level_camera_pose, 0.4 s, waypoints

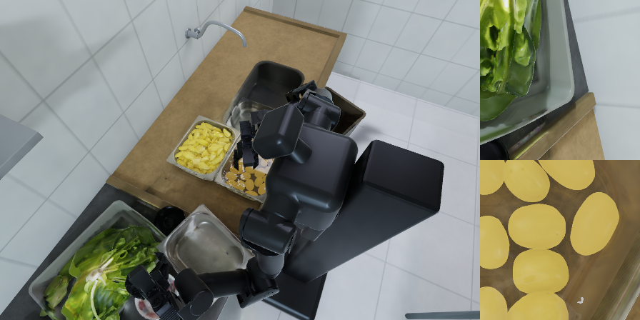R 30 1184 644, 1 99 -15, -100 0 -8, 70. L -350 1039 176, -55 57 62, 75 0 66, 103. Camera 1281, 0 86 50, 100 0 0
R507796411501599485400500492070 L412760294445557562575500566103

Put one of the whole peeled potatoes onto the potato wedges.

R507802409501599484400500492064
